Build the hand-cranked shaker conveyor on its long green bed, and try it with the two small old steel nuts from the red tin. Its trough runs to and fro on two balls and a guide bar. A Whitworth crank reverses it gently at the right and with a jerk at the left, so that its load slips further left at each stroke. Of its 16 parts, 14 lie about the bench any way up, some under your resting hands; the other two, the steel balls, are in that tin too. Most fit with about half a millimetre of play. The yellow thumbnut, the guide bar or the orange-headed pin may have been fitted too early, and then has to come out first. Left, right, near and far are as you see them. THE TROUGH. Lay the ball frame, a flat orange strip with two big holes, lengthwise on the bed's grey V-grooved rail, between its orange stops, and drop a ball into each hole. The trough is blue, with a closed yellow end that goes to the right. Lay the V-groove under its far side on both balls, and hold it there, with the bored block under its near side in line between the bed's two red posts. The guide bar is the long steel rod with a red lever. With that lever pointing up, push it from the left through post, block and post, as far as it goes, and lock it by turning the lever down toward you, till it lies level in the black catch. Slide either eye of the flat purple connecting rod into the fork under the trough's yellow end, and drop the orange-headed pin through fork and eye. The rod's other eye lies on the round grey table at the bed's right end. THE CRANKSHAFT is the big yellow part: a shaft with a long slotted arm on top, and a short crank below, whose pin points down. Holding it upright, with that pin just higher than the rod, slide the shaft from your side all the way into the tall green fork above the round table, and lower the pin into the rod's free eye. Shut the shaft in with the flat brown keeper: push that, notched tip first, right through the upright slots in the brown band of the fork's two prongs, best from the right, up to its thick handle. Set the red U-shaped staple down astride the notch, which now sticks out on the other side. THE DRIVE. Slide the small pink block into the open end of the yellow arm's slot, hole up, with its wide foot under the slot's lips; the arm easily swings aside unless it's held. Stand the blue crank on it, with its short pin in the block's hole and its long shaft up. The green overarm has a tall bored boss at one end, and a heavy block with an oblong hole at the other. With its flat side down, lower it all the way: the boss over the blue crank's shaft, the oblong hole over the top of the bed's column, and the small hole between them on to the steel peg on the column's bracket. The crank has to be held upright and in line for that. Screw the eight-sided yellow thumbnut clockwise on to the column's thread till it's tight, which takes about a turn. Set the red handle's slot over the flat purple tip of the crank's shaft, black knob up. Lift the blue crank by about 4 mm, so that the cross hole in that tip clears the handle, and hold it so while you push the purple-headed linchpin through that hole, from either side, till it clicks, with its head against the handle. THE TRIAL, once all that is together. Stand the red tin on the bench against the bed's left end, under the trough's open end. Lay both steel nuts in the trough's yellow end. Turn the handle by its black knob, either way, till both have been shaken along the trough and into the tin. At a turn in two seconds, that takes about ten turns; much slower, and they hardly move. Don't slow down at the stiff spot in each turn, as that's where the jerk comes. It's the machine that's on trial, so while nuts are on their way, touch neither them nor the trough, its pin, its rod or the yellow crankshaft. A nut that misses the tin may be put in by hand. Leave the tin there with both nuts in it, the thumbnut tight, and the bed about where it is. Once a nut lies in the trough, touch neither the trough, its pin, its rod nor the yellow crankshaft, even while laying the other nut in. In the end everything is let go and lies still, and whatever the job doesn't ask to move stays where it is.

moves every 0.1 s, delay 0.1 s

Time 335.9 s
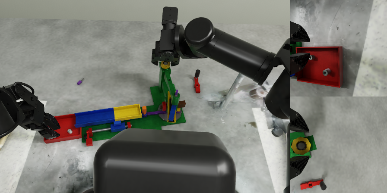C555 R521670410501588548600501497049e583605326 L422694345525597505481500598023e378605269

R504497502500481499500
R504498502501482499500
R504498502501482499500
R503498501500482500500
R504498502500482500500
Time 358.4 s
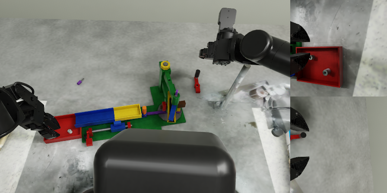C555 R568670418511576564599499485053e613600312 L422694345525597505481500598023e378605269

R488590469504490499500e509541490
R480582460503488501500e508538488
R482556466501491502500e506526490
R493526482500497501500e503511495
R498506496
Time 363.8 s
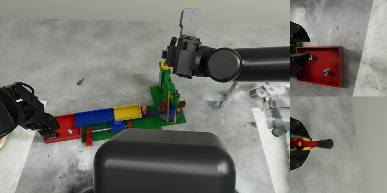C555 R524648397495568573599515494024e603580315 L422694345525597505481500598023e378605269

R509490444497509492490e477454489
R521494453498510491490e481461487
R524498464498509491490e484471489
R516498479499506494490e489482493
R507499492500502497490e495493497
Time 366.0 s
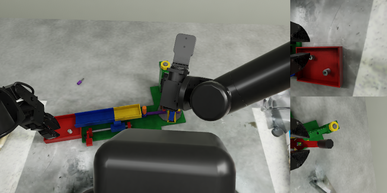C555 R531652372518572567597499475024e590563313 L422694345525597505481500598023e378605269

R499505499
R499504499
R499504499
R500504500
R500505500
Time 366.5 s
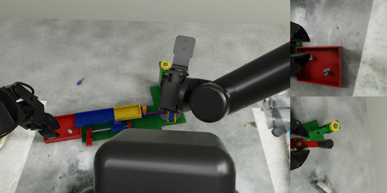C555 R530653371518572567597500475024e589563314 L422694345525597505481500598023e378605269

R499504500
R499504500
R499504500
R500504500
R500504500
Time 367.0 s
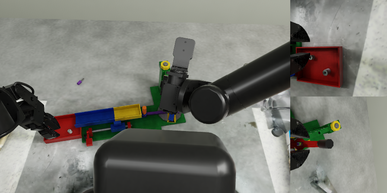C555 R530654371517572567597499475024e589564314 L422694345525597505481500598023e378605269

R500504500
R499504500
R499504500
R499503500
R500502500
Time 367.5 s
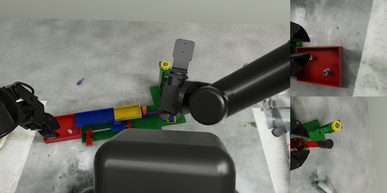C555 R530656371517572567597499476024e588564315 L422694345525597505481500598023e378605269

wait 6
R500504500
R500507500
R500506499
R500505500
R500505500
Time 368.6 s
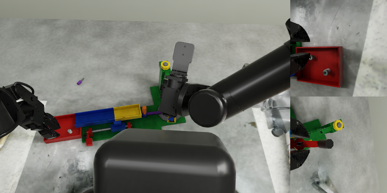C555 R530658371517572567597500475024e588566316 L422694345525597505481500598023e378605269

R500506500
R500506500
R500506500
R500505500
R500504500
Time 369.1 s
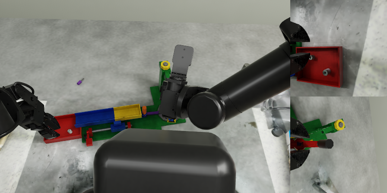C555 R530660371517572567597500475024e587567317 L422694345525597505481500598023e378605269

R500504500
R500504500
R500503500
R500503499
R500503500
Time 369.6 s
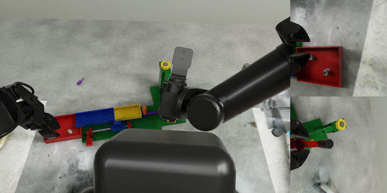C555 R530662371517572567597500475024e586568318 L422694345525597505481500598023e378605269

R500503499
R500502500
R500502500
R500503499
R500503499
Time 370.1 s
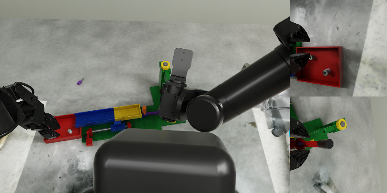C555 R530663371517572567597500475024e586568318 L422694345525597505481500598023e378605269

R500503500
R500503500
R500503499
R500503499
R500503500
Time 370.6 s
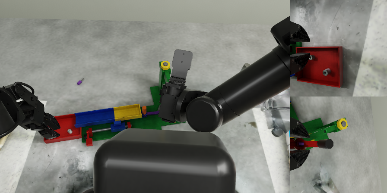C555 R530664371517572567597500475024e585569318 L422694345525597505481500598023e378605269

R500502500
hold
hold
hold
R500500499500500500521
R500500499500500500521
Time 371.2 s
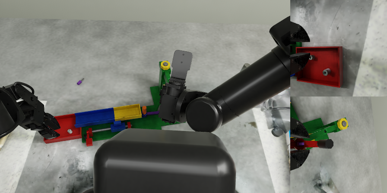C555 R530665371517572567597500475026e585569319 L422694345525597505481500598023e378605269

R500500499500500500517
R500500499500500500507
hold
hold
hold
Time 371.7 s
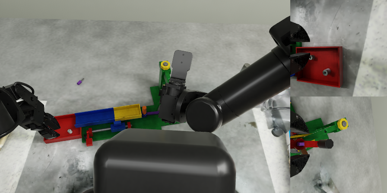C555 R530665371517572567597500475043e585569318 L422694345525597505481500598023e378605269

hold
R498492493
R497484486
R495469487
R496459490
R496453497
R497453500
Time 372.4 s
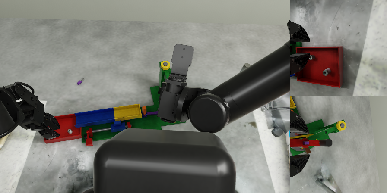C555 R529651365518572567597499475043e588563314 L422694345525597505481500598023e378605269

R498470502
R498486503
R501498501
R501498501
hold
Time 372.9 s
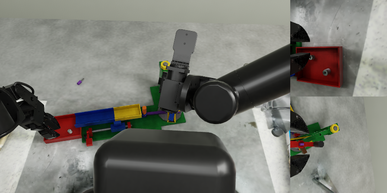C555 R529644365517572567597500476043e591560311 L422694345525597505481500598023e378605269

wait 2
R496520490496500501500e497510508
R490562464486500503500e490534525
R485595436478499504500e484555536
R487581437480499504500e486551529
R494540464489499502500e494527513
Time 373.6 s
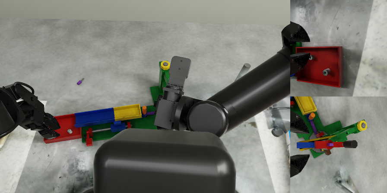C555 R524670348513585551597500475043e588571319 L422694345525597505481500598023e378605269

R498511489496499501500
R499502498
hold
hold
hold
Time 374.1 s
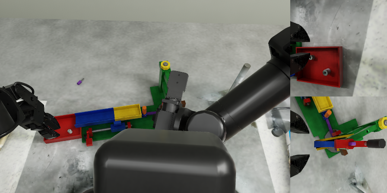C555 R524673345512587548597500476043e587577321 L422694345525597505481500598023e378605269

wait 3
R501504504501500500491
R502507508501500500491
R503508509501500499493
R503507509
R502506507
R502506506
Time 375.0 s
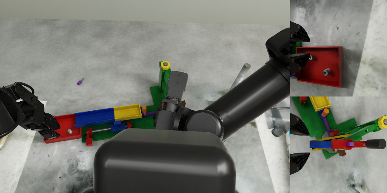C555 R524676349512586549597500476035e587578321 L422694345525597505481500598023e378605269

R502506506
R502506505
R501506504
R501505504
R501505503
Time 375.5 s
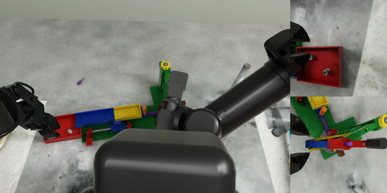C555 R525678351512586549597500476035e587579322 L422694345525597505481500598023e378605269

R501504503
R501504503
R501503503
R501503502
R500502502
